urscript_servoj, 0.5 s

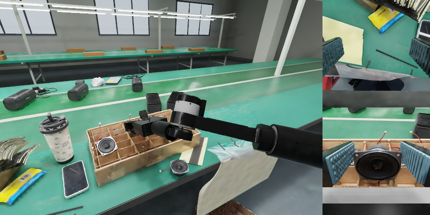R joints 7 87 -73 42 46 63, 681 111 145, 80 46 -38, 49 -87 0, 62. L joints -55 -2 -109 77 -126 118, 346 495 194, 28 1 -96, 63 -76 18, 84. Torso joints 0. Base. Camera 97 0 495, 90 0 -43, 0 -100 1
servoj([0.1295, 1.5148, -1.2679, 0.7288, 0.8091, 1.0908]) # right
rq_move(69) # right
servoj([-0.9518, -0.0267, -1.9048, 1.3505, -2.2032, 2.0563]) # left
rq_move(0) # left
set_torso([0.000])
set_base([0.000, 0.000, 0.0000])

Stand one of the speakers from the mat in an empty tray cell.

servoj([0.0637, 1.5148, -1.2772, 0.6435, 0.8010, 1.1234]) # right
rq_move(191) # right
set_base([0.000, 0.000, 0.0002])
